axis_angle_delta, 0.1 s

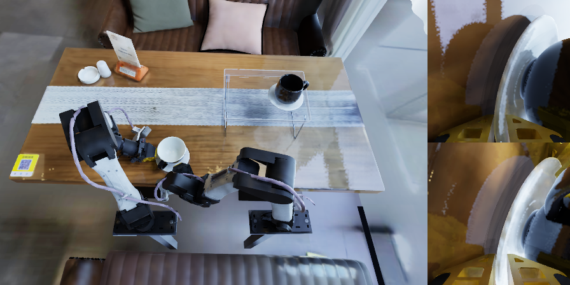R 188 125 17, 70 36 -62, 54 31 79, 7. L 244 219 17, -3 -80 -60, -1 -60 80, 7. Camera -152 22 873, 47 -3 -88, -1 -100 2

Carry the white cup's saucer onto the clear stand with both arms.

right position: 0.3 -0.4 2.2; rotation: 0.84 0.28 0.46 0.1; gripper: 0.0
left position: 0.3 -0.3 2.2; rotation: 0.23 -0.96 -0.12 0.1; gripper: 0.0
